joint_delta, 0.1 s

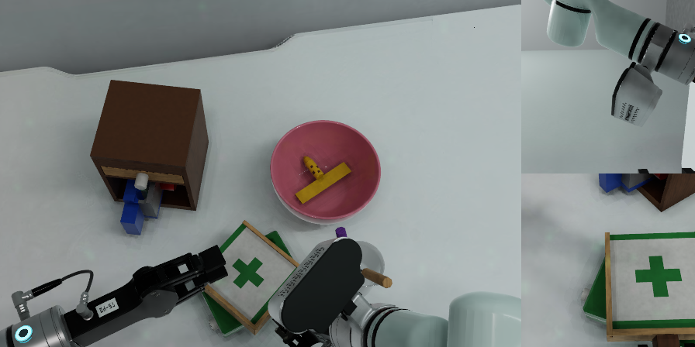R joints 16 100 -151 -107 8 56 38, 262 -70 53, 39 32 -86, 63 -78 0, 32. L joints -21 -88 161 64 161 -62 -110, 276 16 241, 28 -96 0, 0 0 -100, 30. Camera 96 1 806, 42 -8 -90, -18 -98 0

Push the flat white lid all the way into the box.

R490476502439502534504501 L500500500500500500500501
